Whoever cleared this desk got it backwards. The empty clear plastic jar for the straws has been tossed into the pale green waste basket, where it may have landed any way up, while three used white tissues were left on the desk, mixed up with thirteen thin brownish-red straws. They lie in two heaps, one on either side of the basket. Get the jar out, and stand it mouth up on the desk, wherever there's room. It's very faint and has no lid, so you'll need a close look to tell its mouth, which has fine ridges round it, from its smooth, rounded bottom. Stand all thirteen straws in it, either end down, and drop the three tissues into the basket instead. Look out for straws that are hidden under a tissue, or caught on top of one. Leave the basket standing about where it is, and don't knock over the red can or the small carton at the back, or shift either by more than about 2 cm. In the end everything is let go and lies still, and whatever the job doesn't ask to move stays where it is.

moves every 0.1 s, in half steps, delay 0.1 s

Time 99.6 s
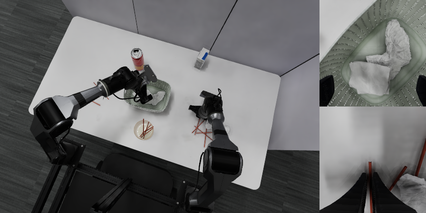C577 R555737289499600496592500460005 L486713317518598513550502414099

R504510495
R503512493
R503512493
R503500495
R503488495
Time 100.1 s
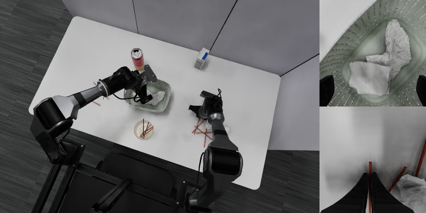C577 R555737289499600497592500460002 L486713317518598513550502414099

R495466497502496501499
R484444501507492499499
R472428509514488498499
R465428513518486499499
R462436511516484499499
